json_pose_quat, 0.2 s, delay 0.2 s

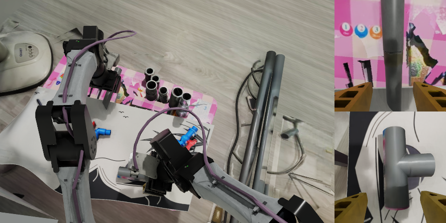R 215 79 58, 4 55 -83, 100 -10 -1, 59. L 506 242 52, 14 -4 -99, -20 -98 1, 45. Camera 63 29 828, 42 1 -91, 4 -100 1
{"right": {"position": [0.215, 0.079, 0.058], "rotation": [0.198, -0.711, -0.642, -0.208], "gripper": 0.059}, "left": {"position": [0.506, 0.242, 0.052], "rotation": [0.011, 0.992, -0.100, 0.074], "gripper": 0.045}}

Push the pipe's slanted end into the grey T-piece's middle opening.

{"right": {"position": [0.219, 0.083, 0.037], "rotation": [0.199, -0.709, -0.642, -0.214], "gripper": 0.058}, "left": {"position": [0.509, 0.241, 0.029], "rotation": [0.010, 0.992, -0.100, 0.078], "gripper": 0.044}}
